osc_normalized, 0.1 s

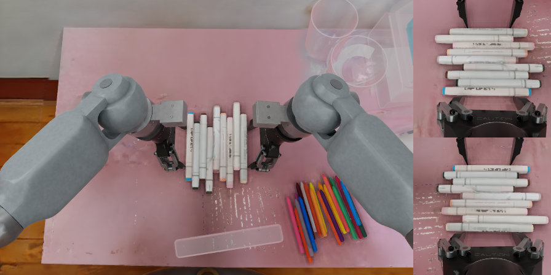R 415 -92 11, 0 34 -94, 100 0 0, 85. L 416 51 10, 0 -33 -94, -100 1 -1, 86. Camera 117 0 1097, 28 0 -96, 1 -100 0

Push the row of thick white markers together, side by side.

[0.000, 0.004, 0.001, 0.000, 0.000, 0.000, -0.65, 0.003, 0.003, -0.001, 0.000, 0.000, 0.000, -0.69]
